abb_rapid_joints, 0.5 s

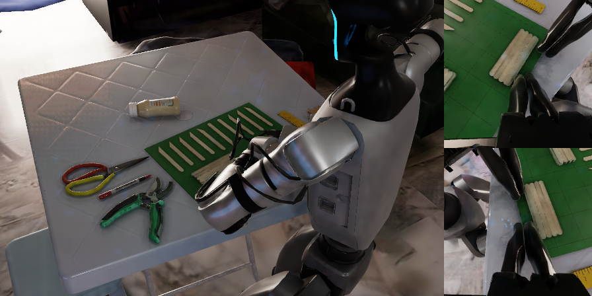R joints 20 -94 38 -40 39 3 4, 121 -124 20, 31 57 -76, 87 -49 -2, 0. L joints -42 30 -70 -33 -70 57 33, 145 -60 19, 19 -59 -78, -95 -31 0, 0. Camera -216 632 746, 48 -60 -65, -78 -62 0
T_ROB_R: MoveAbsJ [19.9,-94.2,38.4,-40.4,39.2,3.3,3.8], vmax, fine, tool0;
T_ROB_R: g_MoveTo 0.0;
T_ROB_L: MoveAbsJ [-41.8,29.7,-69.8,-33.4,-70.4,57.4,32.9], vmax, fine, tool0;
T_ROB_L: g_MoveTo 0.0;

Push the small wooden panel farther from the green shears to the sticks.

T_ROB_R: MoveAbsJ [17.5,-90.4,38.8,-37.4,38.2,5.1,6.5], vmax, fine, tool0;
T_ROB_L: MoveAbsJ [-41.7,29.5,-71.3,-30.4,-66.2,54.8,28.5], vmax, fine, tool0;
